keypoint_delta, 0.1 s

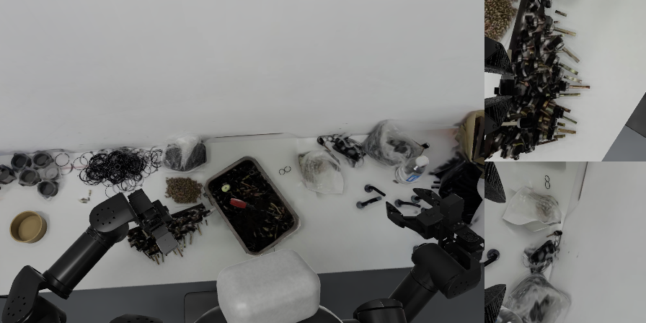R 467 1118 328, -35 58 74, 91 1 42, 92. L -261 1241 260, 0 100 0, -83 0 -56, 24. Camera 1341, 0 93 36, 100 0 0

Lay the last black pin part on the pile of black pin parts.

L500502499508500504496500495
